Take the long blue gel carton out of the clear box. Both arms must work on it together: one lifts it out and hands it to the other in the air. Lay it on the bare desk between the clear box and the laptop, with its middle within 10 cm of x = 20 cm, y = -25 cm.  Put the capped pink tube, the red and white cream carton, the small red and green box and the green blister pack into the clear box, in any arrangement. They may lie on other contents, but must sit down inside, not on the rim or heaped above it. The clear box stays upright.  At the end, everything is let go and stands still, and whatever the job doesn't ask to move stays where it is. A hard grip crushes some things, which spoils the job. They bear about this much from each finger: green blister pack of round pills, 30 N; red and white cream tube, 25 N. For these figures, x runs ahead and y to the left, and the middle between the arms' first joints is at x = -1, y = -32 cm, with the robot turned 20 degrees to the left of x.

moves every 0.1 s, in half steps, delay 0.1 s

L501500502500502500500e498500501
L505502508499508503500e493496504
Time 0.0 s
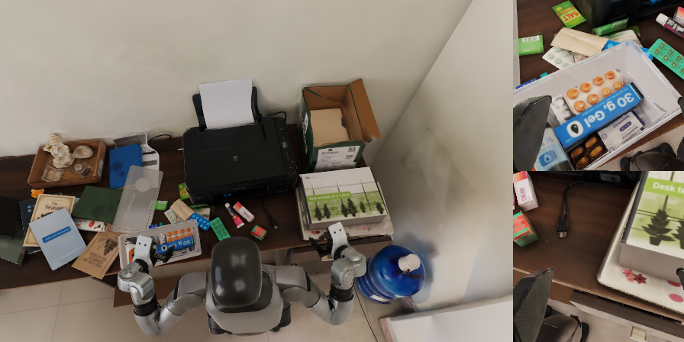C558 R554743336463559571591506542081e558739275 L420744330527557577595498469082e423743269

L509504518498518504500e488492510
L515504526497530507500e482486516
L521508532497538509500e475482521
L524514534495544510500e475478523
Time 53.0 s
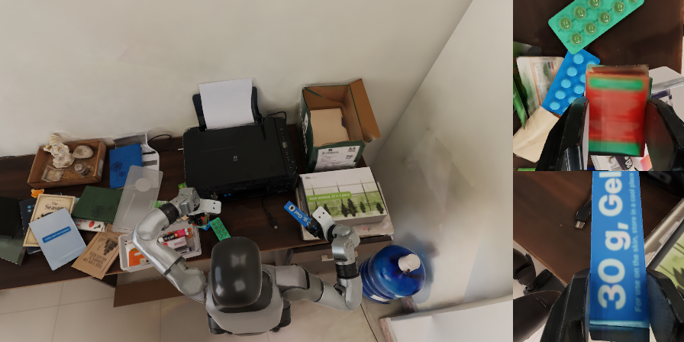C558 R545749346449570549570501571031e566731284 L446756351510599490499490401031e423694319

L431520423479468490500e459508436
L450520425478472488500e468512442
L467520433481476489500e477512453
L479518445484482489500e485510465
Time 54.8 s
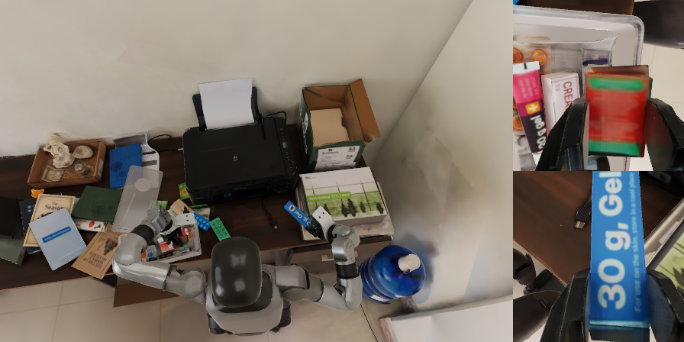C558 R545749346449570549570501571031e566731284 L432759334526595481525474407031e413696303

L500530500
L499530503499500498500
L501530502
L500530504
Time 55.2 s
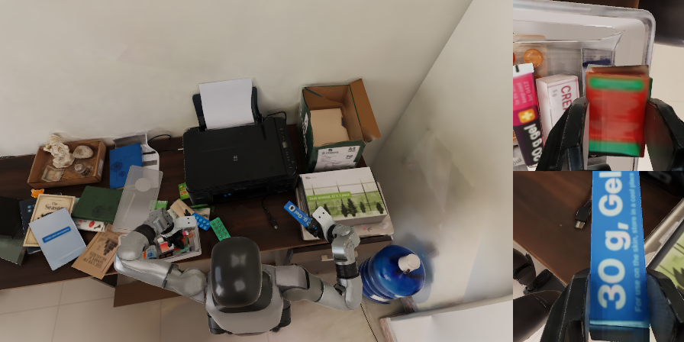C558 R545749346449570549570501571031e566731284 L432765334525594479524473407031e414697305

L500530504
L500532504
L499520503
L499518503
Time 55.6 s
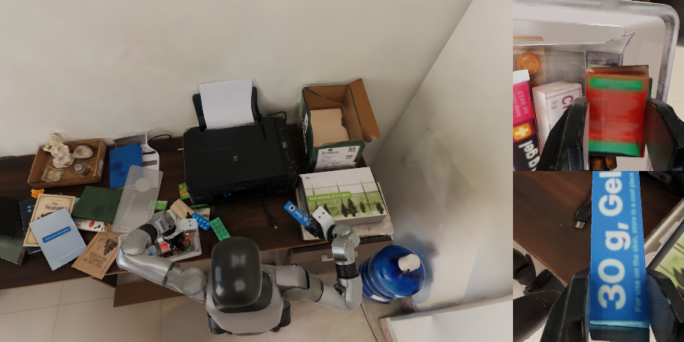C558 R545749346449570549570501571031e566731284 L432770334525594478524472407031e414699308

L499520503
L498520501e497516502
L499512503e497512499
L503498512506500498514
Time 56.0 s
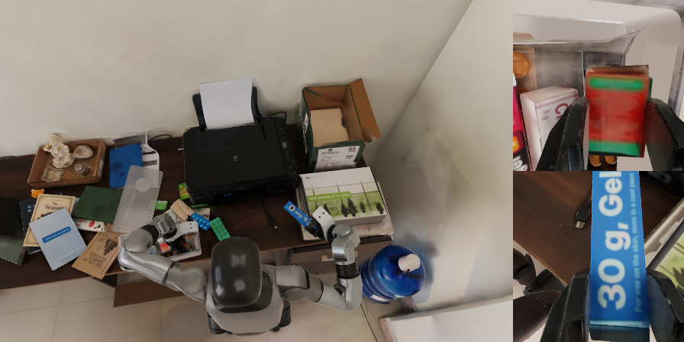C558 R545749346449570549570501571031e566731284 L432774332526594477524470408031e415700310

L501496513506502501508
L502496511
L501496509
L501494509
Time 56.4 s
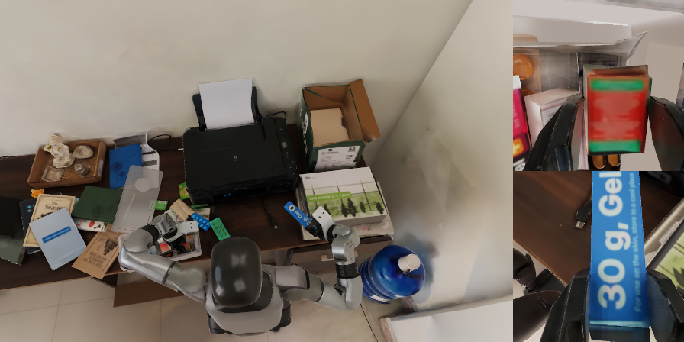C558 R545749346449570549570501571031e566731284 L432775333525594477524471407039e414701310

L501494509
L502496506
L500452504
L501408502
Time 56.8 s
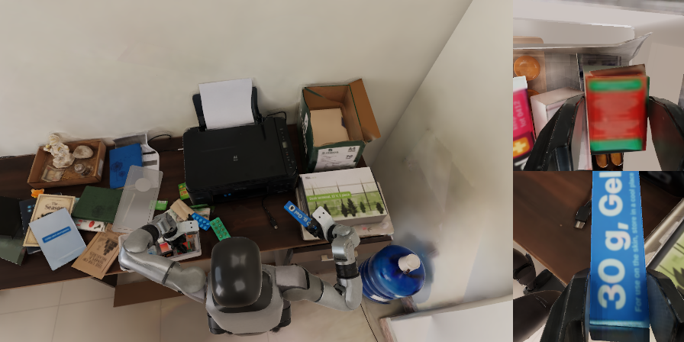C558 R545749346449570549570501571031e566731284 L432773334525594479524473407039e414700309

L521406510499500498518
L542430518496500500518
L536464512496500500510
L519482504
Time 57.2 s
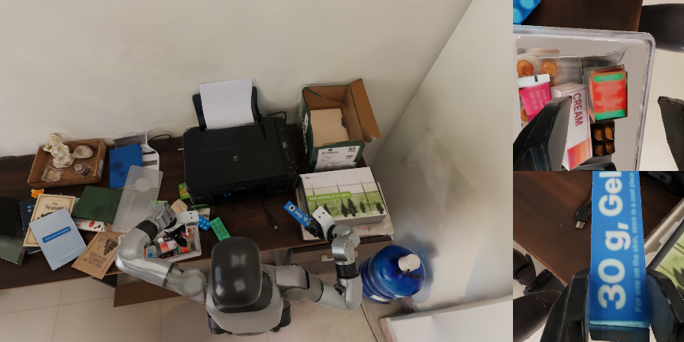C558 R545749346449570549570501571031e566731284 L436759338525595481524475406056e415696307

L505496497
hold
hold
hold
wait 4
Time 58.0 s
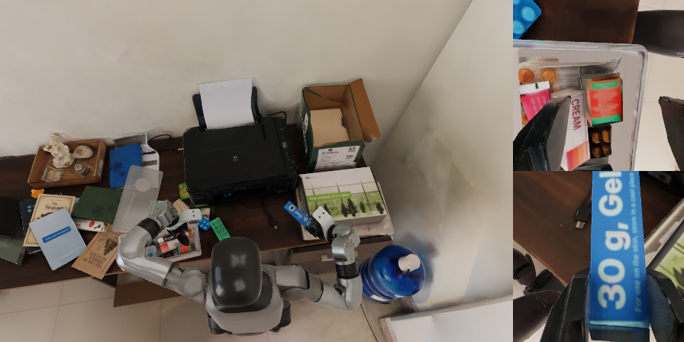C558 R545749346449570549570501571031e566731284 L437757338525595480524474407056e415695308

L502500506500504500500e502500506
L503502519507518503500e505502516
L506506539513536506500e510504527
L514508555523554509500e516510540
L526512566527570509500e521516548
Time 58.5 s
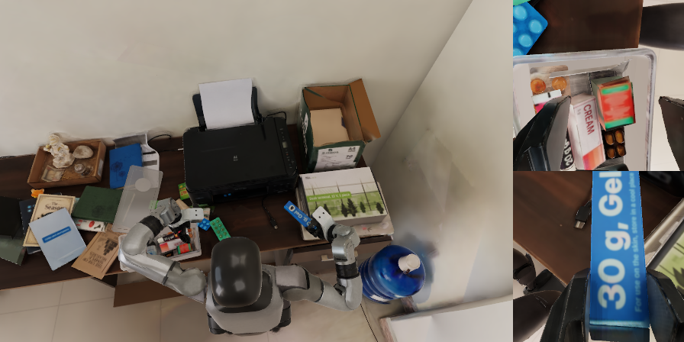C558 R545749346449570549570501571031e566731284 L439758341521596480511477403056e417696311

L540514569528582506500e525522550
L552518566527588504500e530530554
L560520557524588501500e530538550
L562524545521584499500e531542544
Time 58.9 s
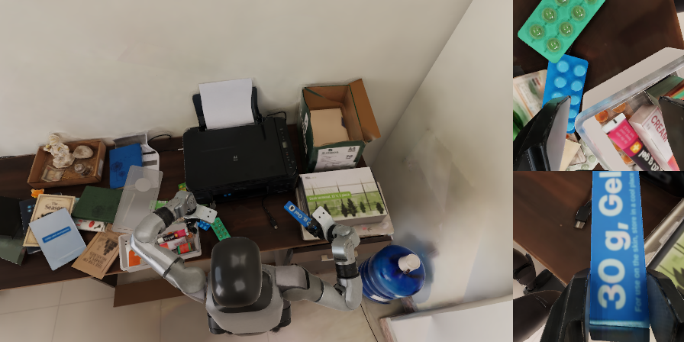C558 R545749346449570549570501571031e566731284 L447763351510598485463490408056e421700320

L559524536518578498500e529542538
L549522525515566497500e526538529
L540516517511550498500e519532519
L524508511508532497500e512520511
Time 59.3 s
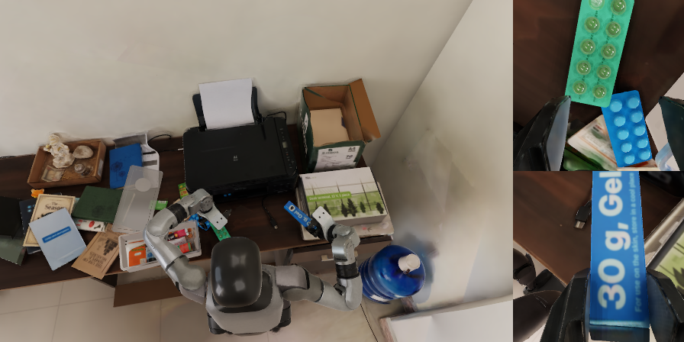C558 R545749346449570549570501571031e566731284 L457768356507599489426497433056e426708327

L511500510506514498500e505508504
L502498506
hold
hold
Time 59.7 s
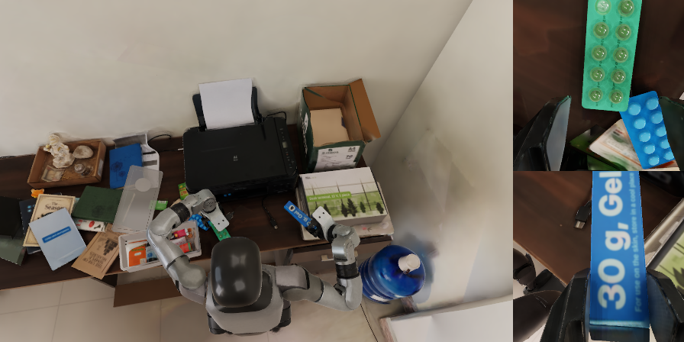C558 R545749346449570549570501571031e566731284 L459769357506599491420500440056e428710328

hold
L503510498500504500500
L507522493500508500500
L509528492500510500500
L509532492501510502500
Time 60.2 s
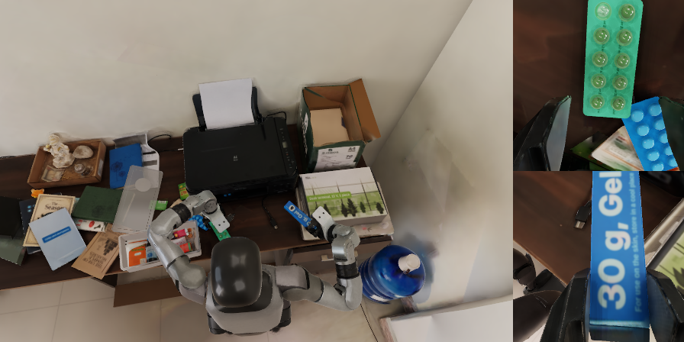C558 R545749346449570549570501571031e566731284 L460771356506599491418500443056e428711328

L505530490501510502500
L497532492499506503500
L494536494
L495538496
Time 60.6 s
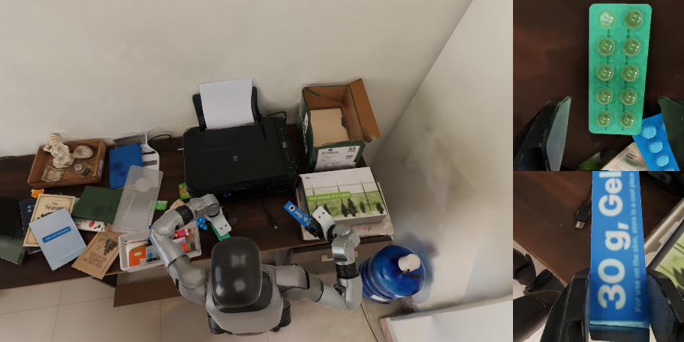C558 R545749346449570549570501571031e566731284 L462775355507599491416501446056e429714329

L493538497
L493538497
L491528497
L491518497
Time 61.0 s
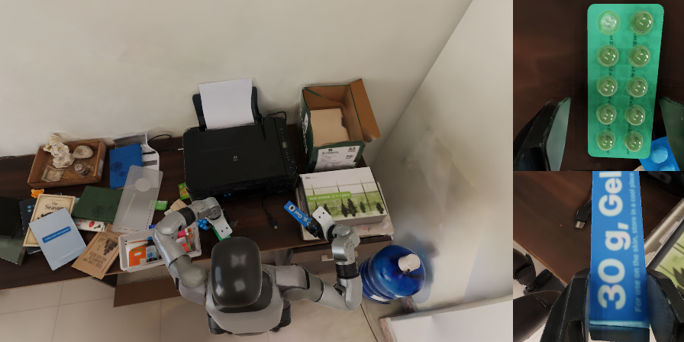C558 R545749346449570549570501571031e566731284 L462781355507599491415501447056e430717330

L492514495
L492512495499500503494
L494508494499500503494
L494506494499500503488
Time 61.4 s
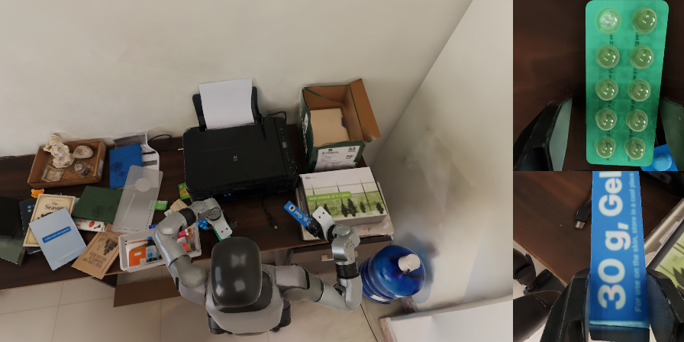C558 R545749346449570549570501571031e566731284 L462783356507599492416501446053e431718330

L492506495498500504488
L492506495498502504488
L493504497498502501488
L496502498498500501489
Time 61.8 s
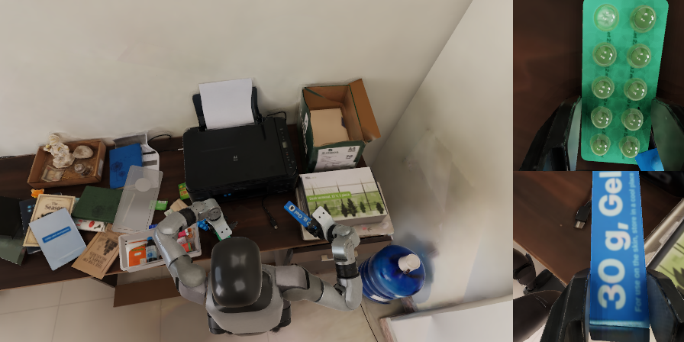C558 R545749346449570549570501571031e566731284 L462783355506599491415500447041e431718330

L498502497498500501494
L498502497498500501494
L499454498500500500494
L499404498500500500504
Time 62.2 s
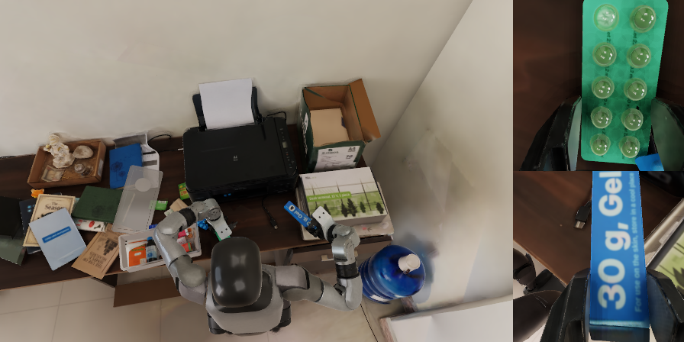C558 R545749346449570549570501571031e566731284 L461782355505599491415500447041e430716329

L486388493
L478398488
L486438490500502496500
L505468497501504494500
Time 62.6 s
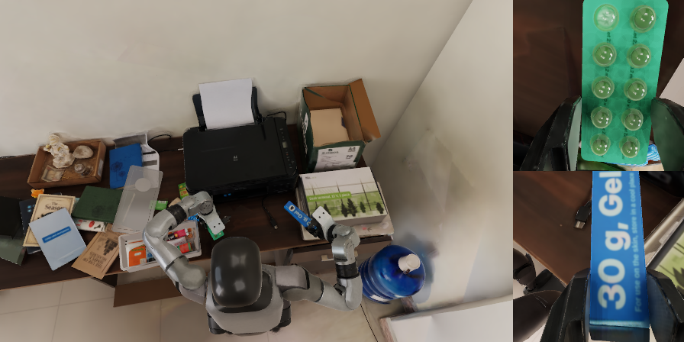C558 R545749346449570549570501571031e566731284 L455767354503600491417497445041e425708326

L513486501501504494500
L510488505504502495500
L509488506
L510488508
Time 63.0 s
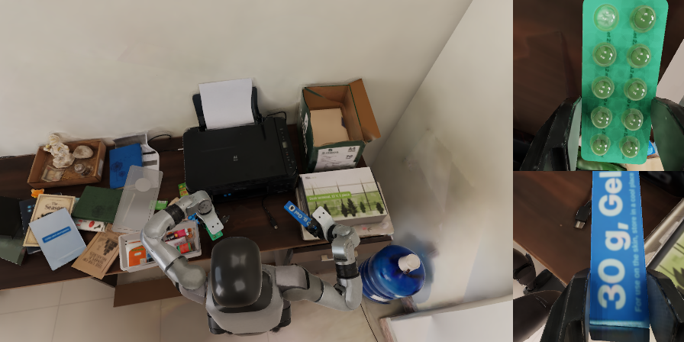C558 R545749346449570549570501571031e566731284 L455765353504599490416498446041e424707325

L507490507
L505494504
hold
hold
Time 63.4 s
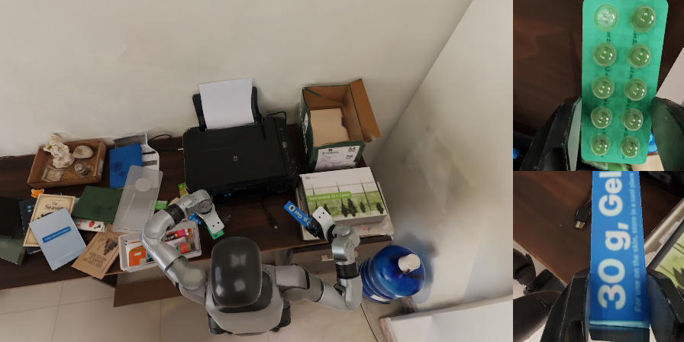C558 R545749346449570549570501571031e566731284 L456764354505599491416500446041e424707325

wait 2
L493500500499494498500e496500498
L476500499496480498500e487496487
L450502499495458496500e476492473
L422506493491434494500e464488459
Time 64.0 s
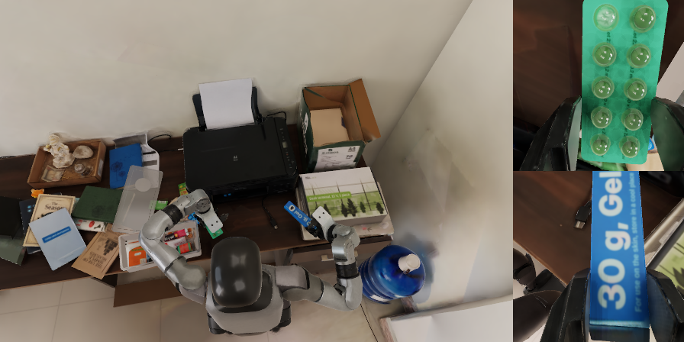C558 R545749346449570549570501571031e566731284 L454763354507599491420501441041e423706323

L399508487490416492500e459486443
L389508479491406489500e458486434
L383510470491400489500e464486428
L381510460492398491500e470488427
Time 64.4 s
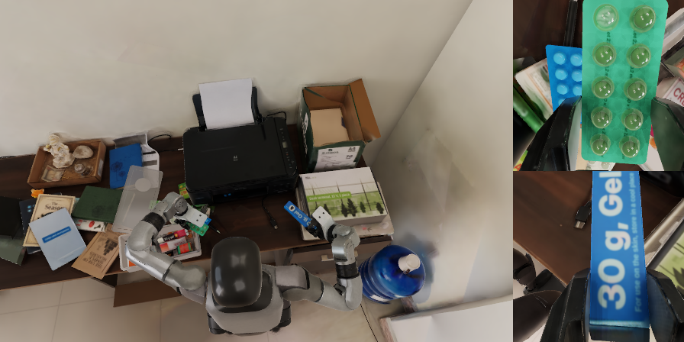C558 R545749346449570549570501571031e566731284 L437762352517598495459502409041e416704313

L389512453492402491500e476490430
L404512450493414493500e483492437
L424514452494432494500e489494450
L447514462493456497500e496498467
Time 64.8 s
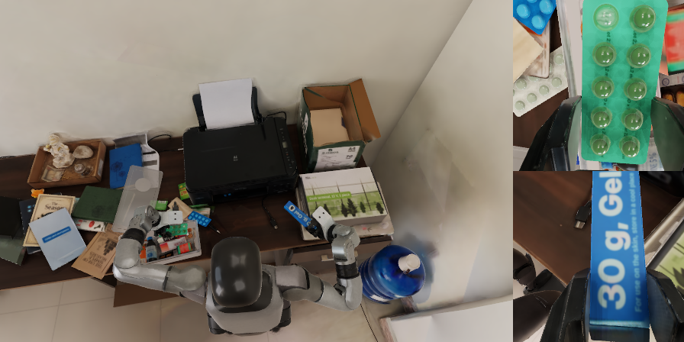C558 R545749346449570549570501571031e566731284 L418762346523597505515502401041e411702301

L472514475494478499500e497500485
L489512486496492500500
L490512488496494500500
L492512488494496502500
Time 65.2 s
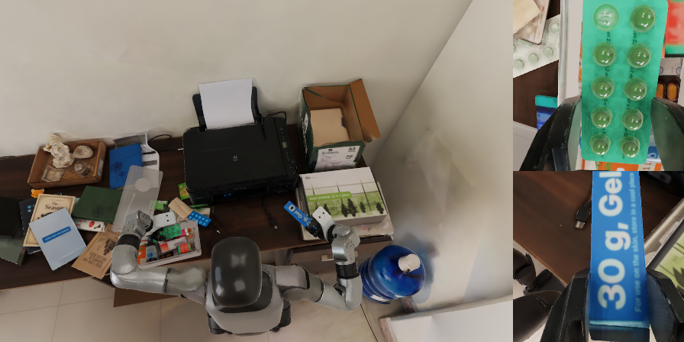C558 R545749346449570549570501571031e566731284 L414762343524597508528501404041e411701297

L492512488494496502500
L492512488494498502500
L495508492
L497506495
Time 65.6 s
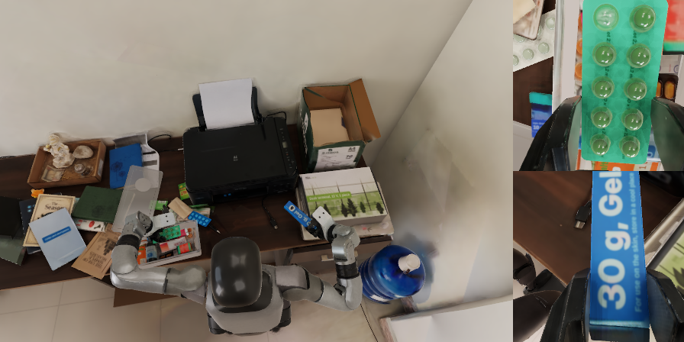C558 R545749346449570549570501571031e566731284 L414763343523597507529500404041e411701297

L498504497
hold
hold
hold
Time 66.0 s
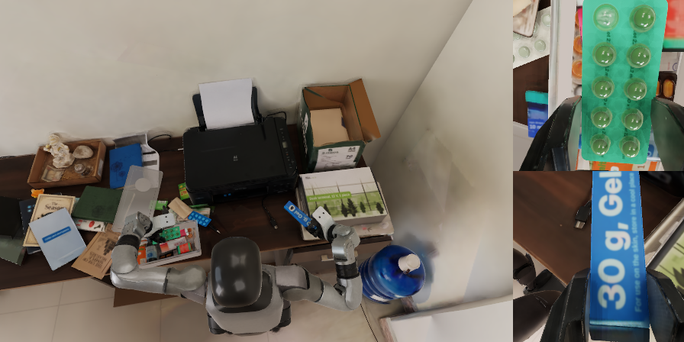C558 R545749346449570549570501571031e566731284 L413764342523597506529499404041e411701298

R496504500e499502503
R489512502498496501490e497508507
R476526503495492503490e493516512
R461538506494488502490e490524518
R447550506492482503490e485530524
R431556504493476500490e481534529
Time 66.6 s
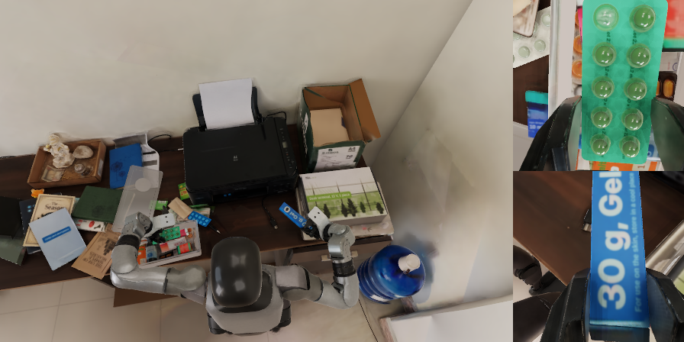C558 R541753347445570545566504575031e564734286 L413764342523597506529499404041e411701298

R418558502493468500490e478534533
R407556500494464499490e474534538
R399552494496460498490e471534540
R395548489500458496490e468532539
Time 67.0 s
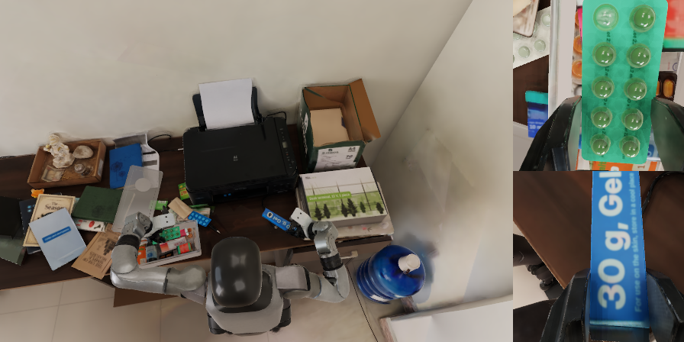C558 R526762348437571532552507585031e560740293 L413764342523597506529499404041e411701298

R397540483501456494490e467528538
R399530479506456494490e467524538
R409524477507460496490e469518534
R421518477507464496490e473514529
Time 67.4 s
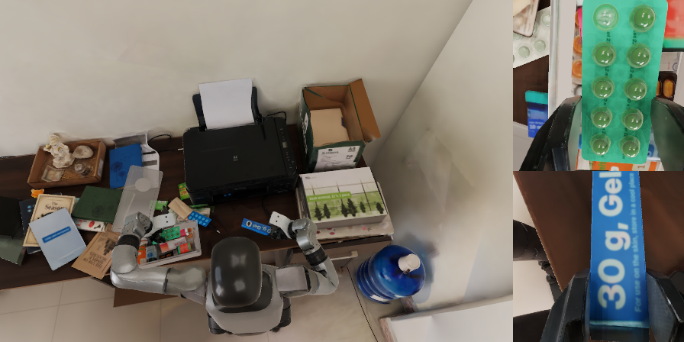C558 R509769346433572517530505595031e555745299 L413764342523597506529499404041e411701298

R438510481508470497490e479510523
R458506487506480498490e485506517
R477502491503488498490e491504508
R486498497503494501490
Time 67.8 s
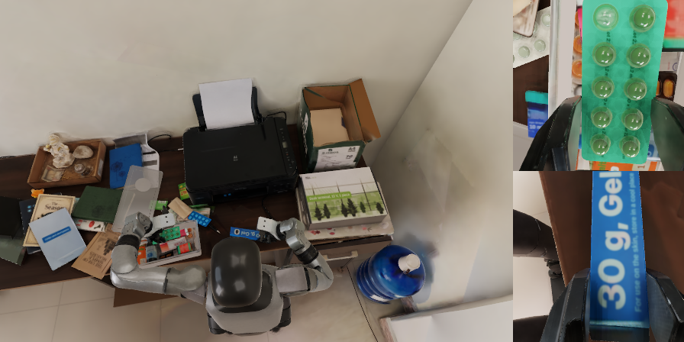C558 R500771343432573509515502599031e551746302 L413764342523597506529499404041e411701298

R492496498
R492496498
R494496499
R493496500
R494496499
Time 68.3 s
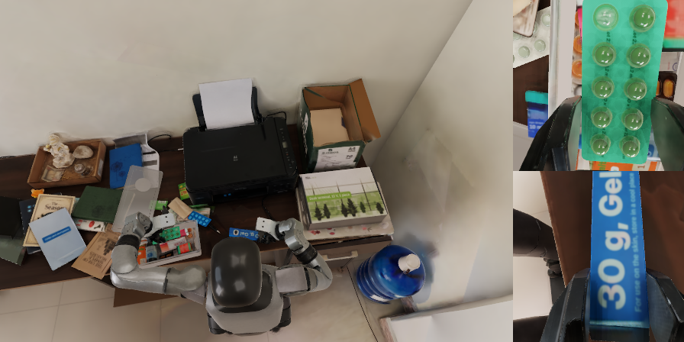C558 R499771343432573508514502599031e551747303 L413764342523597506529499404041e411701298

R496498500
R497498499
hold
hold
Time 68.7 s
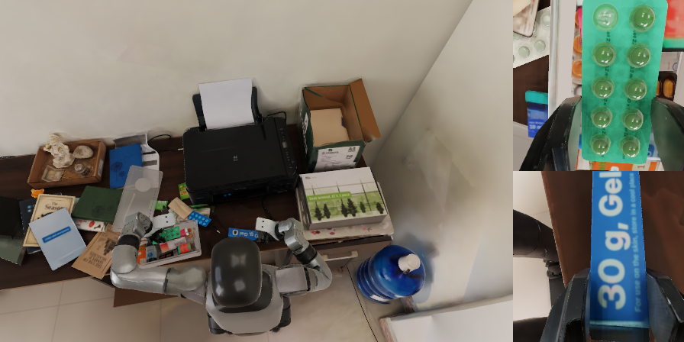C558 R498771343432573508514501599031e551747303 L413764342523597506529499404041e411701298

hold
R499510498 L500512500
R499520498 L501522502
R500530500 L501530502
R501532502 L501532502
R502532499 L501532502
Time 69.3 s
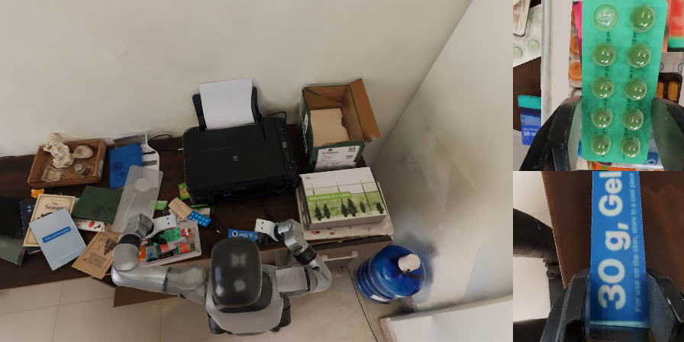C558 R498774343432573508513501599031e550747302 L413768342523597505528498404041e411702299

R502532499499500498490 L501532502503498501500
R502526499 L499524503
R502528499 L498516501
R502532499 L499510503
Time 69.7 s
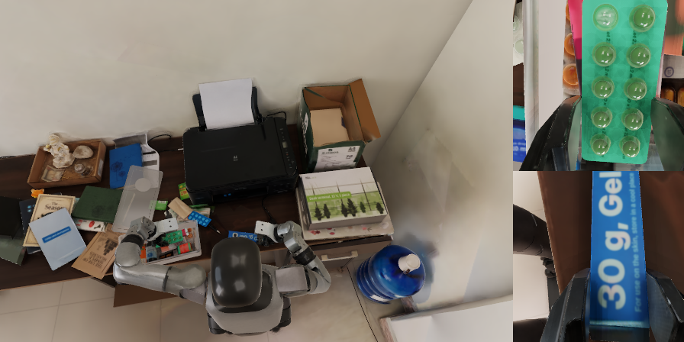C558 R498778343432573508512501599031e550748300 L414773342522597506529499404041e411704301

R502528499 L500508500
R502520499 L500508500
R501510497499500498514 L500504500502498499514
R501506497497500499513 L500502500502498499507
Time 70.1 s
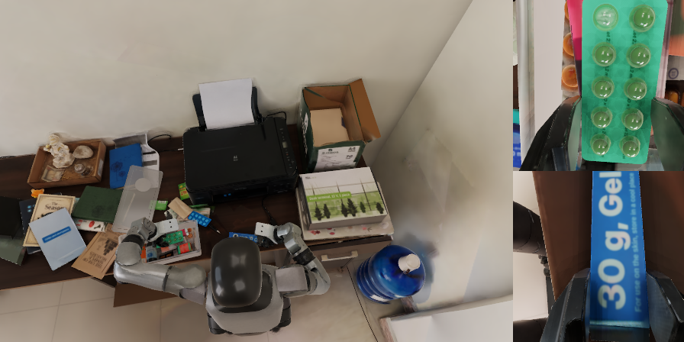C558 R498782343432573508512500599031e549749299 L414775342522597506529499404044e411704302

R501504497497502499510
R502504499
R502504499
R502502499
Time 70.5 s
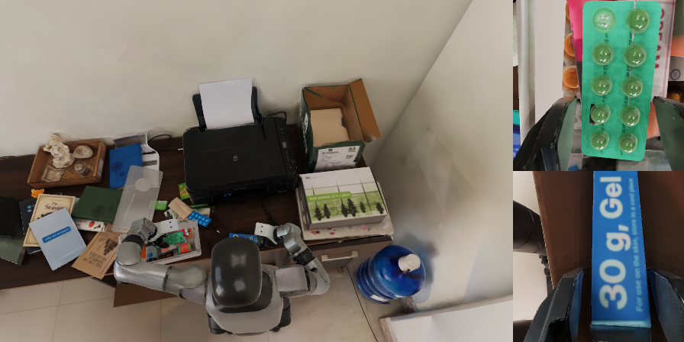C558 R498782343432573508512501599042e549749299 L414775342522597507529500404049e411704302

R502502499
R512466497 L500454500
R521428496 L500410500
R533402496 L501388502498500501533
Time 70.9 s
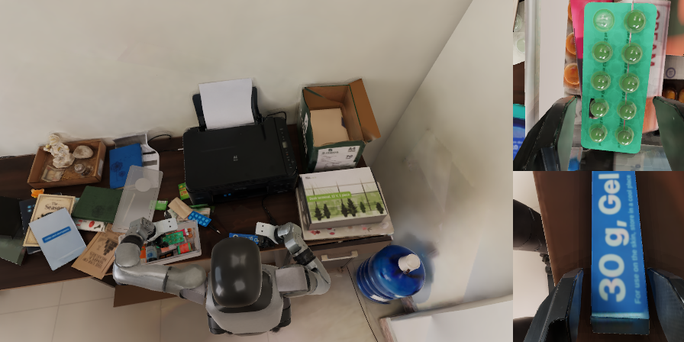C558 R499780343433574508513501599042e550748300 L413771342523597507530500405049e411703300

R542398495 L505392504498502501533
R534428495501500502539 L503432505500502500519
R521454499502500503539e528470506 L500466504
R510474501501500502524e522474505 L502488503
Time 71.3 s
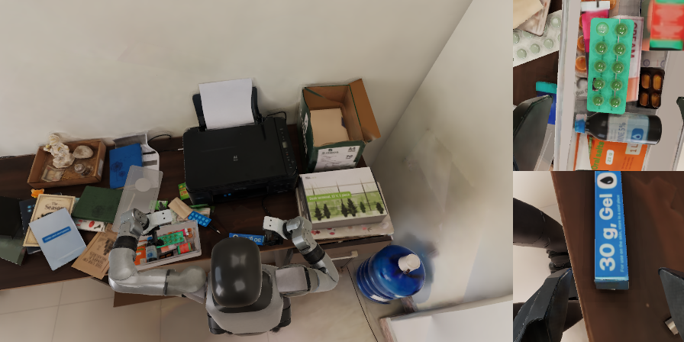C558 R506765342433574508513501599066e556743302 L413756342523597506531499405081e411700295

R508480502501500502506 L500490507
R506482501 L501492509
R508484502 L501492509
R510484501 L500494507
